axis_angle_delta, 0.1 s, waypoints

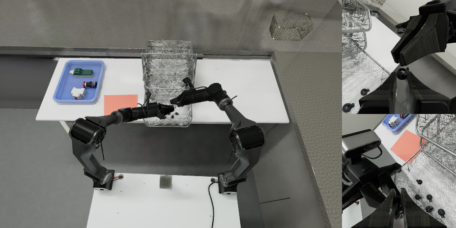R 329 -26 210, 11 84 -53, 74 -43 -52, 6. L 306 -18 179, 29 -94 -20, -75 -35 56, 14. Camera -161 -27 978, 48 1 -88, 3 -100 0

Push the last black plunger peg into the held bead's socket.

right position: -0.6 -0.1 -0.7; rotation: -0.08 -0.99 -0.07 0.5; gripper: 0.1
left position: 0.0 0.0 0.0; rotation: 0.22 -0.83 0.51 0.9; gripper: 0.0
